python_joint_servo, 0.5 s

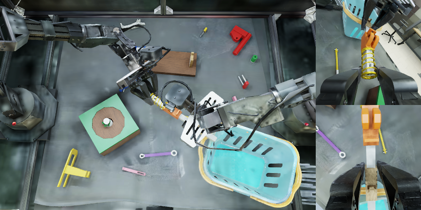R joints 16 0 19 -17 60 58, -59 -83 147, 19 26 -95, 83 -56 2, 18. L joints 27 15 23 -74 66 88, 13 24 141, -72 -54 -43, -69 51 51, 23. Camera -248 -5 862, 32 2 -95, 2 -100 -2
right.servo_j([0.282, -0.005, 0.328, -0.304, 1.050, 1.013])
right.gripper.move(0.018)
left.servo_j([0.478, 0.263, 0.404, -1.297, 1.158, 1.533])
left.gripper.move(0.023)

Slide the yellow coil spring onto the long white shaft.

right.servo_j([0.286, -0.005, 0.328, -0.302, 1.051, 1.013])
right.gripper.move(0.000)
left.servo_j([0.459, 0.271, 0.394, -1.310, 1.140, 1.528])
left.gripper.move(0.000)
